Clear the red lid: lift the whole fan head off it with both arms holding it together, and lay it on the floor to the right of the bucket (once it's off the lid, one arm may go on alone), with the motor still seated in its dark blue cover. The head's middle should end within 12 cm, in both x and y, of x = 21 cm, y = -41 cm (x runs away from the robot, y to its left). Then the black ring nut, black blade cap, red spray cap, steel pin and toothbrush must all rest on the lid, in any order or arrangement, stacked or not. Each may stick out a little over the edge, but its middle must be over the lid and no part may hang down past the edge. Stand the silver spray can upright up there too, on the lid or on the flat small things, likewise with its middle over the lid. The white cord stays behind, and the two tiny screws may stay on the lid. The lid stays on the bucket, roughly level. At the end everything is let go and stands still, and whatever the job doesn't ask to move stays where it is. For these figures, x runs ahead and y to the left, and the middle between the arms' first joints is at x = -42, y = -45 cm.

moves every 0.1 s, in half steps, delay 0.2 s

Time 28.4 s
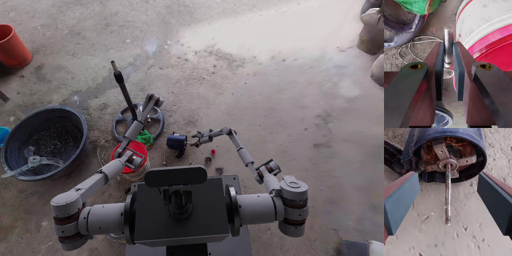C559 R495847436433572517518494598058e588774345 L406800429465592480546499411008e411744363

L424476430496438498492e494516487
L432480425493442497492e494516487
L442486423492446498492e497514488
L455490427492452498492e500512488
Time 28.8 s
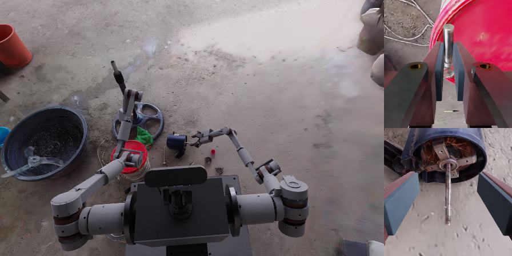C559 R495847436433572517518494598058e588774345 L389794414480591464581495442008e410747360

L467492435492460498492e499510491
L479494454494470499492e498506494
L488498474497484499492e501504497
L496500491497494499492e500500500
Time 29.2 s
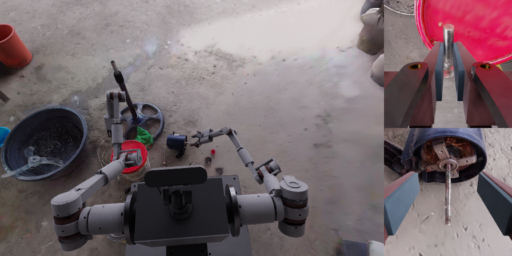C559 R495847436433572517518494598058e588774345 L381792400493589455595492470008e410749359

hold
hold
hold
hold
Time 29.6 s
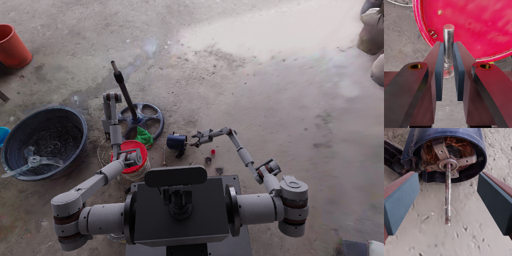C559 R495847436433572517518494598058e588774345 L381792398494588453596492473008e410750358

L500512500
L502524499
L503528498
L503528498
L502528499e483518489
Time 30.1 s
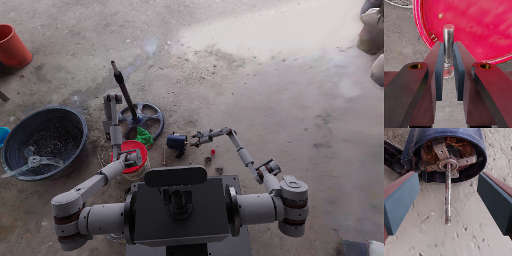C559 R495847436433572517518494598058e588774345 L381796399494588454596492473008e409751357

L502516499e480514491
L497516499
L500524500
L502526499
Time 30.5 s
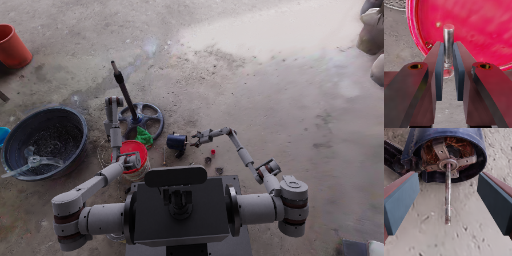C559 R495847436433572517518494598058e588774345 L381801398495588453596492473008e408753356

L503528498
L503528498e485516488
L502516499e480512491
L496508498
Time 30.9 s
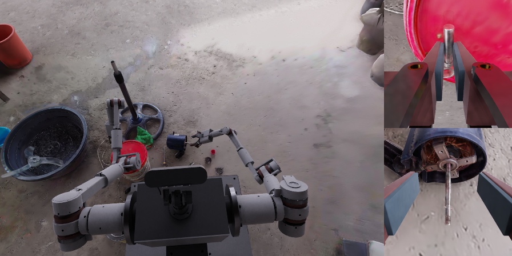C559 R495847436433572517518494598058e588774345 L383807399495588454596491473008e407755355

L497510499
L500506500500500500514
L500500500500500500511
L500500500500500500508
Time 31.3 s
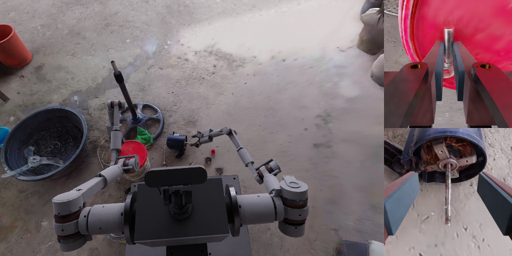C559 R495847436433572517518494598058e588774345 L382808398495588454596492473010e405756354

hold
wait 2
L500484500
L500470500
L492448513
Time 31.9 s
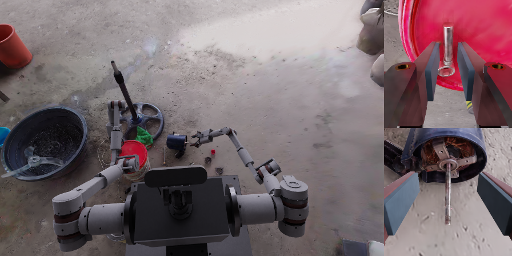C559 R495847436433572517518494598058e588774345 L382807398495588453596491473018e404755355

L482428524e469468530
L471422536503500501516e459454539
L461422542501500502516
L471440536500500500520
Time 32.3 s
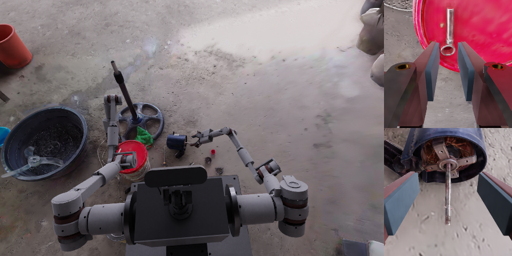C559 R495847436433572517518494598058e588774345 L379794402495588453596491473023e401749359

L479458526502500499512
L489478512500500500507
L498494504
hold
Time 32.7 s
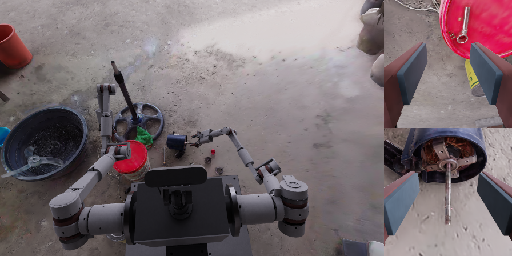C559 R495847436433572517518494598058e588774345 L374785408495588453596492473043e396741365

hold
hold
L499504506503500501500e499504498
L499518520510504505500e496512493
L502536539515508509500e492520488
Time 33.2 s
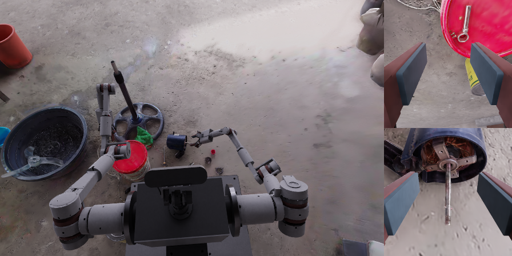C559 R495847436433572517518494598058e588774345 L374785408495589454596492473043e396741365

L509552558521510510500e488524486
L520564571528514510500e484532479
L541576578532518508500e483540473
L568588578534520504500e482542469
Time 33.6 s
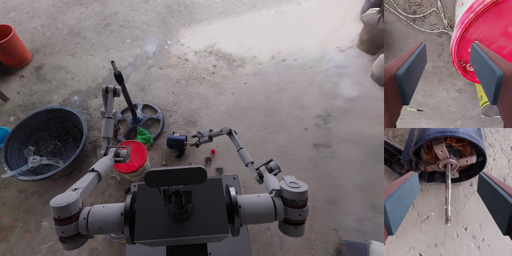C559 R495847436433572517518494598058e588774345 L376795421485595471594504465043e394746362

L599598567532524498500e481546464
L630608546528526491500e480546463
L660614518523526485500e481546460
L682620479518526476500e483546456
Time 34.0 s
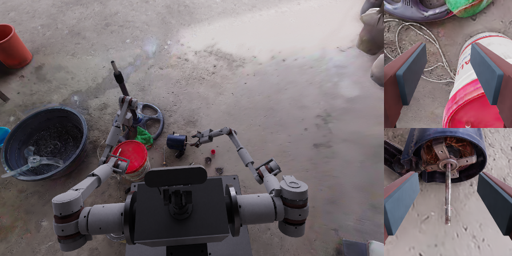C559 R495847436433572517518494598058e588774345 L398816438485599499587513452043e390755355

L695622440510526472500e484546453
L700618403504522469500e486540457
L690606374495518467500e487536458
L669590356489516469500e491532461
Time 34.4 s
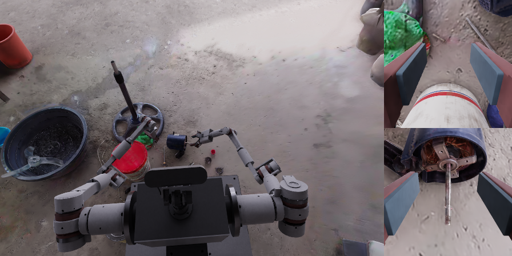C559 R495847436433572517518494598058e588774345 L442841428509599511579500439043e387764347

L643570354487512473500e493528464
L612552367487508477500e492522469
L577536395489506483500e494516476
L541520438492504491500e496510486
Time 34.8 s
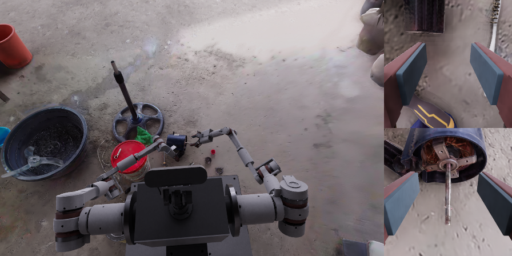C559 R495847436433572517518494598058e588774345 L474856398531595501571477433043e385770340

L514508477e499504496
L502502496
hold
hold
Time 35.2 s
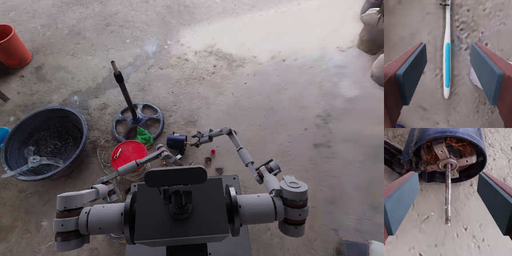C559 R495847436433572517518494598058e588774345 L480859389535594496568472432043e384772337

hold
L495506492500500500492
L491512482501500502492
L489514479499502503494e511528459
L489516476e519532452
L495516477
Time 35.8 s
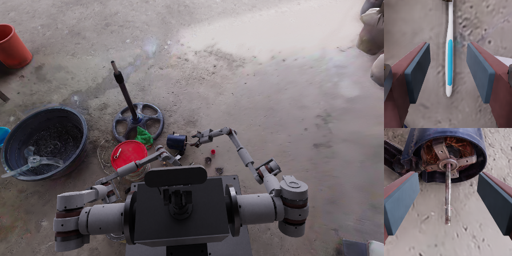C559 R495847436433572517518494598058e588774345 L477861387533594497568474431036e384773334

L500520488
L508524497e536518474
L510526501e544520472
L515526497
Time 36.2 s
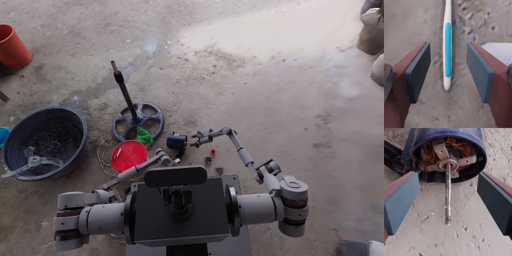C559 R495847436433572517518494598058e588774345 L476866386533594497568474431036e387777328

Re502500499 L506514498e504496509
L502506499
Re501502497 Le500496507
L501506502
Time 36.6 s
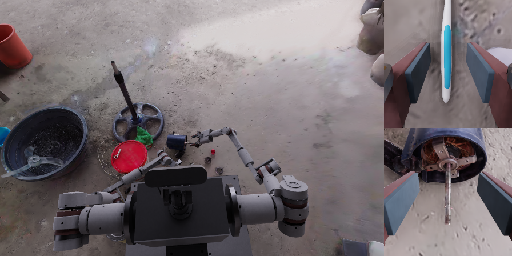C559 R496847436433572517518494598058e588774345 L479869384534594496568472432036e391779326

Re502500499 L501504502e502496506
L503506501e511502498
L501506502500502500464
L500502500500502500464
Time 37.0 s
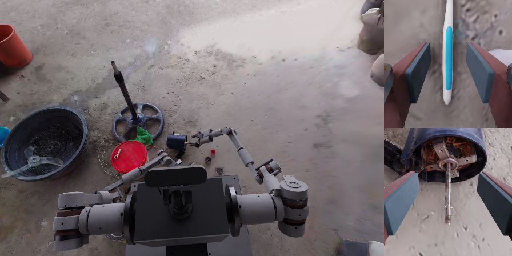C559 R496847436433572517518494598058e588774345 L479870384534594496569472433035e391778327

L496504498500504500478
L498498497500502500492
L500500500500500500492
L500500500500500500492
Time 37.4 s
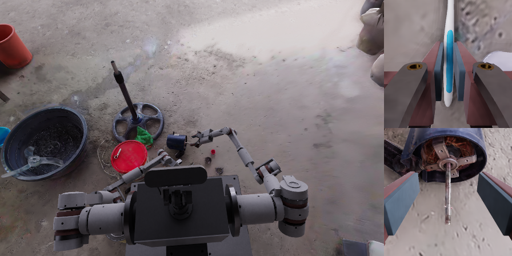C559 R496847436433572517518494598058e588774345 L479869385534594496568472432009e391778327

L496482501
L491464501
L469438501e480508480
L449418502e466506477
L445412503
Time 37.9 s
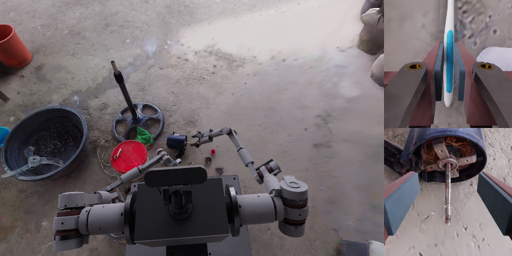C559 R496847436433572517518494598058e588774345 L476861385534594496567473431009e387778326

L437412503
L436412504
L436412504
L436412504
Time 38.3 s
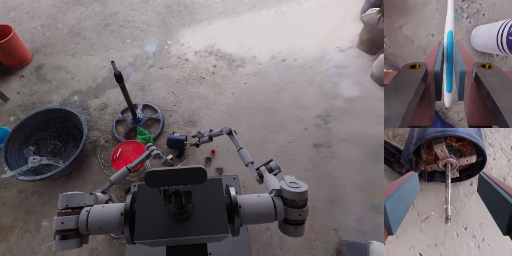C559 R496847436433572517518494598058e588774345 L463843384534594495567472432009e377777324

L436412504
L436410504
L436410504
L437410506
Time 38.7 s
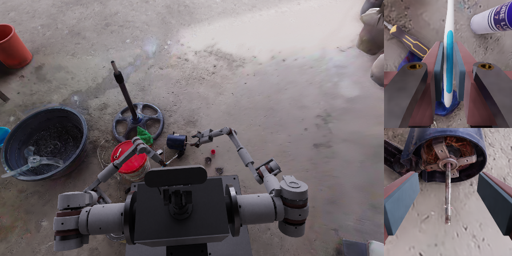C559 R496847436433572517518494598058e588774345 L449823384534594495567472432009e365772326

L437412506
L435412507
L436410504
L451432506
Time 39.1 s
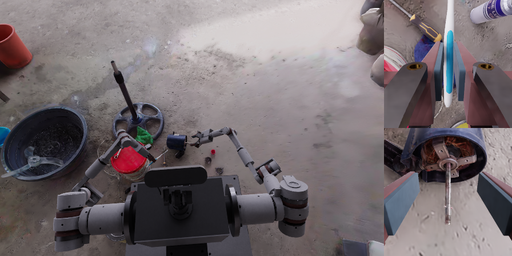C559 R496847436433572517518494598058e588774345 L435804384534594495567472432009e356766329

L466452506
L483476504
L497496502
hold
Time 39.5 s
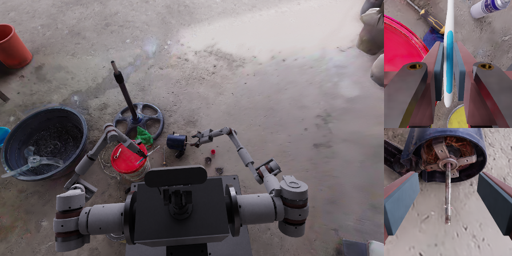C559 R496847436433572517518494598058e588774345 L427793385534594495567472432009e350761332

hold
L489504502500496500491e487494494
L466518506498484501491e451480477
L430532510497472499491e412458457
L401540510497464499491e385436437
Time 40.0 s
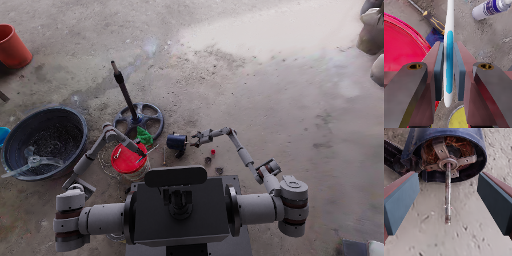C559 R496847436433572517518494598058e588774345 L425794386534594498572472436009e344757329

L382538510498458504491e379414431
L373530511499458506491e386398431
L383518507501462504491e405398438
L402508504502470503491e428410449
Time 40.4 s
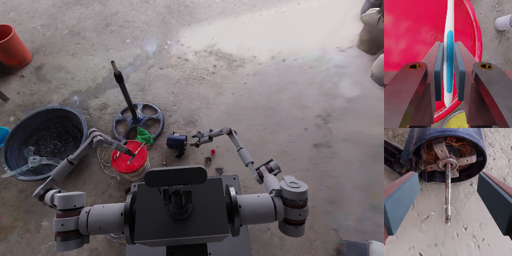C559 R496847436433572517518494598058e588774345 L402801389534594508587471460009e323743317

L438504500501484502491e461442470
L470502498e486478490
L494502499
hold
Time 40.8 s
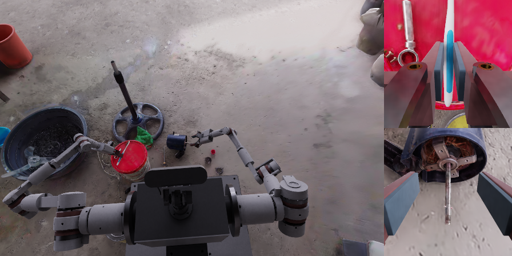C559 R496847436433572517518494598058e588774345 L388802390532594513592473473009e311729309

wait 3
L498512501
L500524500
L500528500
L500520500
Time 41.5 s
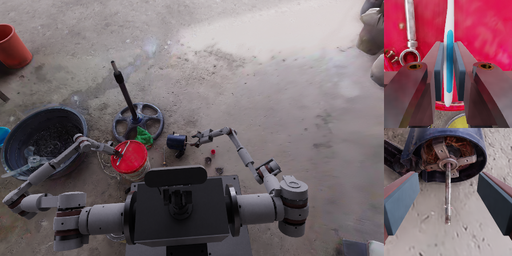C559 R496847436433572517518494598058e588774345 L388804390532594513592473473009e311730309

L500512500
L500512500
L500508500500500500514e498492504
L502502499498500501511e496490505
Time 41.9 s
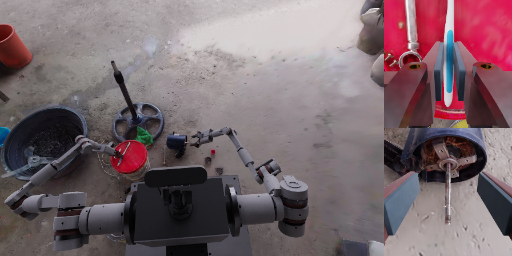C559 R496847436433572517518494598058e588774345 L388808390532594513592473473009e312731309

L499500498498500501508
hold
hold
hold
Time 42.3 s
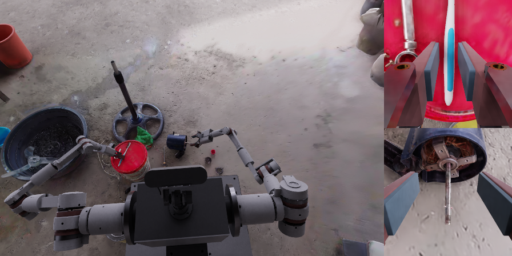C559 R496847436433572517518494598058e588774345 L389809390532594512592473473018e312730309

L500482500
L499466498
L477444498
L456426495
L434422491501500502516
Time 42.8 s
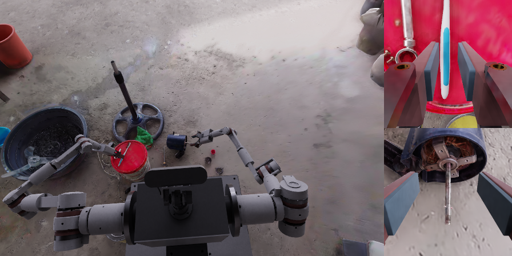C559 R496847436433572517518494598058e588774345 L388802389532594511592471474018e309725308

L422426487501500502516
L417428487501498502527e465380458
L419428486501498502518e473370458
L433444489499500503537
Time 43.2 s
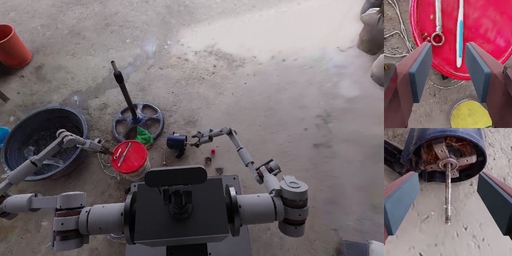C559 R496847436433572517518494598058e588774345 L373785386533594512592472473040e303707302

L452462493499500503528
L477480498500498500518
L492494498
hold
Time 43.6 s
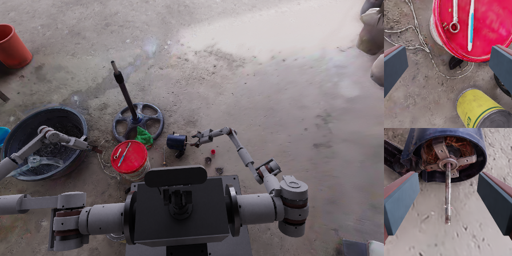C559 R496847436433572517518494598058e588774345 L362776385531594513593473474077e300691297

hold
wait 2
R507504496499502503500e507504493
R523512485498502508500e519512478
R546522472497504517500e536522460
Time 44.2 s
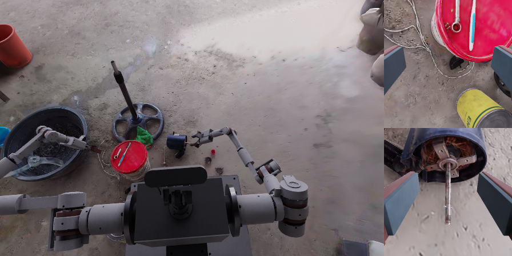C559 R496846436432571517519494598058e590775343 L363776385532594513592472474077e300689296

R572530467495510522500e551526443
R593534468498514525500e559528430
R610532471501518523500e563524425
R621530473501520521500e562518423
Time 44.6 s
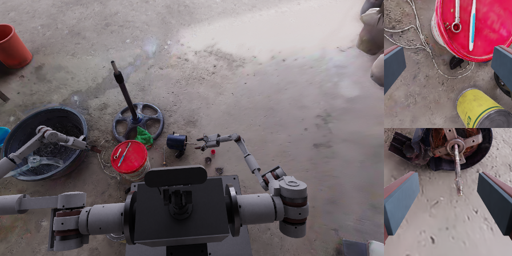C559 R509851430422560520524499597058e598779333 L363776385532594513592472474077e300689296

R616526477504520517500e555512431
R597520484504518509500e543508445
R562514488503510505500e526502466
R524506494e510500489
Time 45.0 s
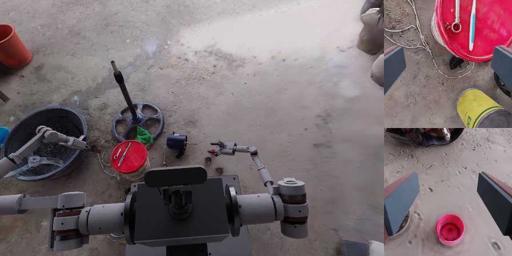C559 R533856425419549533538500592058e609782321 L363776385532594513592472474077e300689296

R503502498
hold
hold
hold
